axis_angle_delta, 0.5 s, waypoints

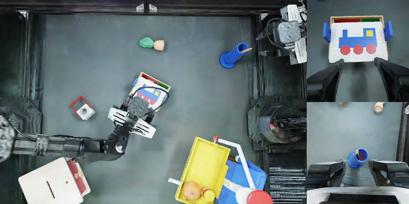R 233 -342 196, 2 51 -86, 97 21 15, 36. L 65 14 64, 62 -33 -71, -45 -89 2, 54. Camera -7 3 835, 11 -4 -99, -1 -100 4

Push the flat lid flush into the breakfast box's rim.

right position: 0.0 0.0 0.0; rotation: 0.24 0.65 -0.72 0.2; gripper: 3.5
left position: 0.8 -0.4 0.4; rotation: 0.96 -0.28 -0.05 0.8; gripper: 5.4
